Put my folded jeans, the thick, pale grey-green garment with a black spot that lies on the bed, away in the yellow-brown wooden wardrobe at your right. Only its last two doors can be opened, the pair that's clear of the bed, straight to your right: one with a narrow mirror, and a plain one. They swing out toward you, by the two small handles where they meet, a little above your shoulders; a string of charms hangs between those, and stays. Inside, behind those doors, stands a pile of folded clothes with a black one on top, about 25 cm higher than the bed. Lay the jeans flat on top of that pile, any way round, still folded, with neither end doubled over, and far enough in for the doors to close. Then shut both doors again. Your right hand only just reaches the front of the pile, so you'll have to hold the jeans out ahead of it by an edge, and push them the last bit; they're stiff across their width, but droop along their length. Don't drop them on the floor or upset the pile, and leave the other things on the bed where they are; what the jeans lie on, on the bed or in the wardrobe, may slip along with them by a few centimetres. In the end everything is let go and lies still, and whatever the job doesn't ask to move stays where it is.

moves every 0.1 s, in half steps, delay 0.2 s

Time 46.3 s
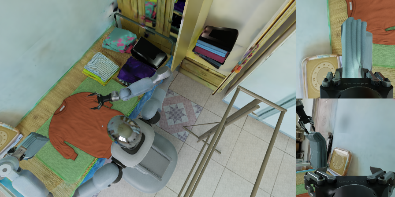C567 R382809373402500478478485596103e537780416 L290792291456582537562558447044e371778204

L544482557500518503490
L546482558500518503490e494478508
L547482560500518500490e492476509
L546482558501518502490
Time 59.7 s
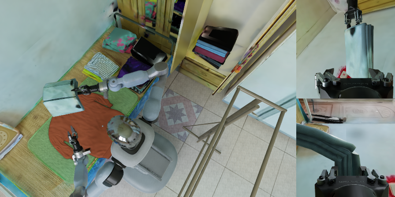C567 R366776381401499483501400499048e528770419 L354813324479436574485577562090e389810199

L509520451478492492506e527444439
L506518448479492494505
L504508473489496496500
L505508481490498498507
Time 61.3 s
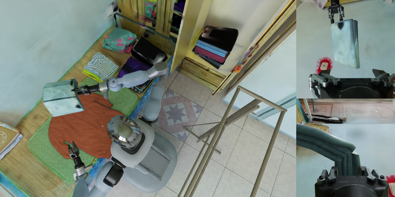C567 R366776381401499483501400499048e528770419 L356820305468461586487592536102e395784180

hold
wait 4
R522508521498512501490
R543518539498522504490
R548526538498524504490
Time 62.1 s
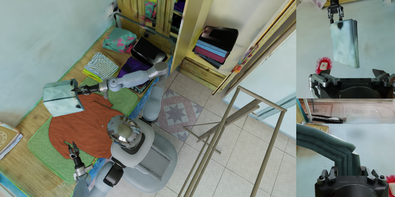C567 R368776383401498486502400500048e530770419 L357821305467462586487592536102e395783179

R548530533498522504490
R552528535499524506490
R551528536498524504490
R550530532498520504490
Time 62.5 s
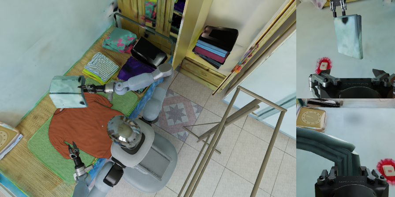C567 R378780393400493505507400499048e539770416 L357821305467462586487592536102e395783179

R552528535500520503490
R556532539500520503490
R532520520500510503490
R532522520500508500490
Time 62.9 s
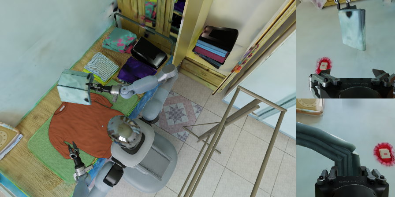C567 R389785401403490520510401499048e546769412 L357821305467462586487592536102e395783179

R548522530501512502490
R559530540503514500490
R558532535503512500490
R559530534503512500490
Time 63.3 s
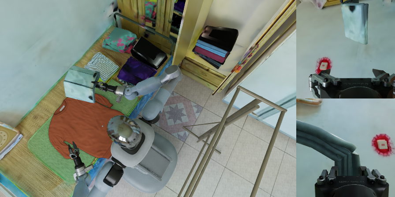C567 R397789407405488528512401497048e552766408 L357821305467462586487592536102e395783179

R560530531502510499490
R534520516
R537520516500506500490
R553520521501506502490
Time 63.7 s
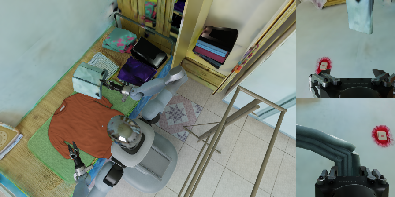C567 R408793413407487534511401495048e559762403 L357821305467462586487592536102e395783179

R566530529502508499490
R566528529500510497490
R567526525499510498490
R568524522499510498490
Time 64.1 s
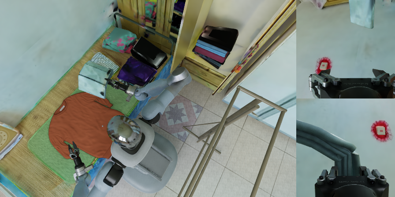C567 R420797418409486539512401493048e564758398 L357821305467462586487592536102e395783179

R539518512
R542516510499504498490
R559514511499506498490
R572522521499510496490
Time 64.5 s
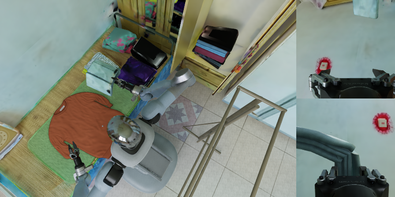C567 R430799420411486543513401493048e569752392 L357821305467462586487592536102e395783179

R570520515497510497490
R571520514497510497490
R573518512497510497490
R545512507500506497490
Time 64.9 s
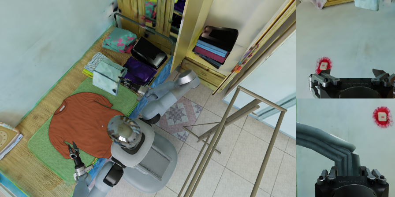C567 R443802424414487549511401493048e573747386 L357821305467462586487592536102e395783179

R545512507499506496490
R562512506497508497490
R576514510496512495490
R544512505497508497490
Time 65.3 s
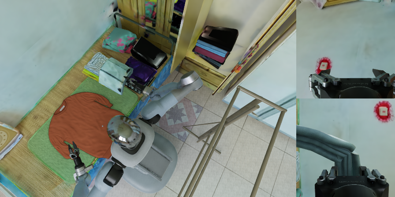C567 R456804426417489554509401493048e575741380 L357821305467462586487592536102e395783179

R545510504497508497490
R562508503497510497490
R576510504498512494490e510466450
R545510501497506497490e509484467
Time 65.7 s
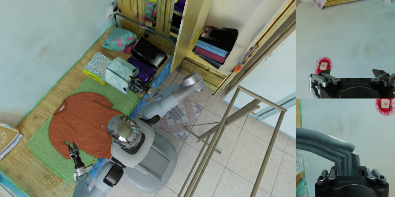C567 R467805427420491559507400494048e576736374 L357821305467462586487592536102e395783179

R547506503497508497490
R561504501496512495490
R577508501495516494490
R546506499496508498490
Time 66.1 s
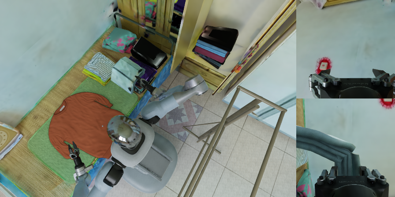C567 R478806427424494564504400495048e578731366 L357821305467462586487592536102e395783179

R546504499496508498490e507486458
R564504499496512495490e507478442
R574506501495516494490
R546506499496510495490
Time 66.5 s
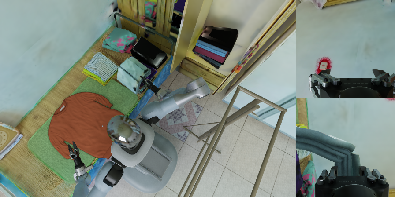C567 R489806427429497570502400498048e578726359 L357821305467462586487592536102e395783179

R540504498497508497490
R539502496496510498490e505492459
R540504498497510497490e506494454
R530502499499508498490
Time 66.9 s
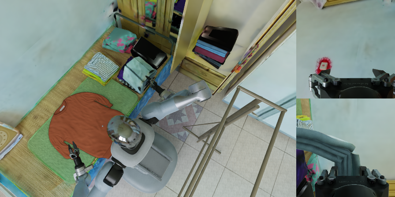C567 R498806427433500574499400500048e578722352 L357821305467462586487592536102e395783179

R523502499
R522502498497504500490
R522504498496504498490e501496473
R520504499497506497490e503498469
